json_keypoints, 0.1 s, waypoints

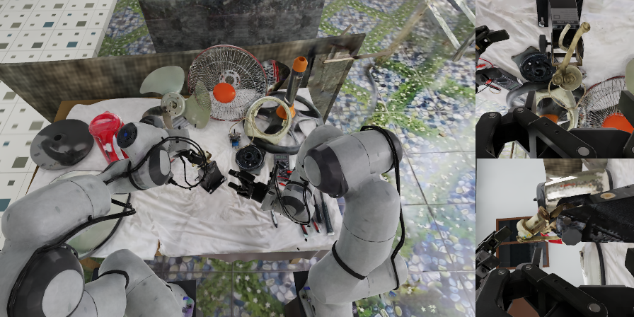R 426 36 135, 53 85 2, -6 6 -100, 88. L 471 154 265, 37 -40 -84, 74 68 0, 88. Camera -119 34 1142, 53 -3 -85, -7 -100 -1
{"right": {"points": [361.7, -65.5, 132.0, 429.0, 32.5, 188.5, 422.4, 39.4, 80.7]}, "left": {"points": [426.9, 202.2, 366.1, 511.4, 190.9, 265.7, 431.6, 117.6, 265.3]}}

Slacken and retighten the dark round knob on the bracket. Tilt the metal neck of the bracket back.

{"right": {"points": [369.9, -51.0, 133.8, 436.4, 47.6, 183.9, 431.0, 53.6, 89.3]}, "left": {"points": [428.6, 196.5, 354.8, 510.3, 182.6, 254.3, 435.7, 114.0, 254.3]}}
